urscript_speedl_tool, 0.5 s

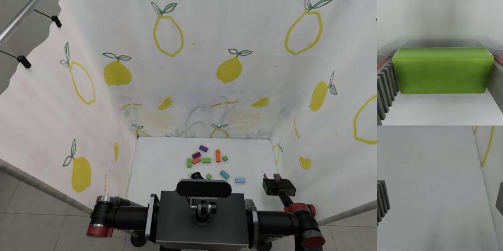R 455 1183 434, 5 63 77, 100 -1 -6, 70. L 14 1319 342, 0 99 -13, 100 0 -3, 55. Camera 1337, -2 83 56, 100 2 0

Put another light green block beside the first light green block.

speedl(in_tool([0.000, 0.000, 0.000, 0.00, 0.00, 0.00]), a=5) # right
rq_move(0) # right
speedl(in_tool([0.026, -0.003, -0.081, 0.00, -0.01, 0.02]), a=5) # left
rq_move(79) # left
